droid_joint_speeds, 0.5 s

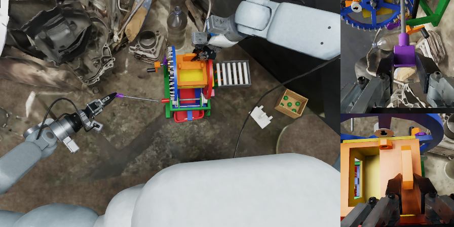R joints 22 51 -84 82 49 -18 -39, 502 -68 280, 3 48 -88, 100 -3 2, 17. L joints 45 -25 44 -75 59 -13 -48, 405 231 219, 56 -79 -25, -3 29 -96, 26. Camera 104 48 1194, 22 -2 -98, -9 -100 0

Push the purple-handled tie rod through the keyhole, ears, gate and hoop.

[0.32, -0.23, -0.05, 0.40, -0.16, -0.16, -0.17, 0.84, 0.00, 0.00, 0.00, 0.00, 0.00, 0.00, 0.00, 1.00]
